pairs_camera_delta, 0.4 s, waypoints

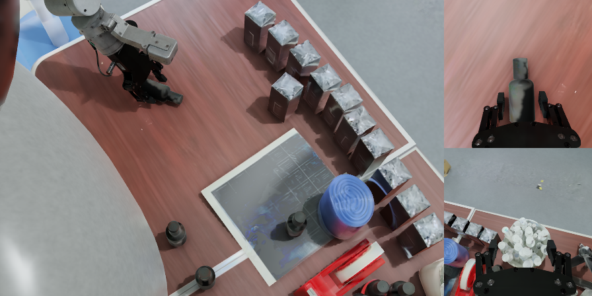R 366 192 633, 54 -36 76, 74 63 -24, 69. L -139 -124 1069, 45 50 74, -39 86 -34, 47. Camera 974, 0 -38 -93

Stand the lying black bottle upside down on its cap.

L: position x=-9 y=+0 z=+7 rotation rx=-9.5 ry=+20.3 rz=-8.3 grip=+1
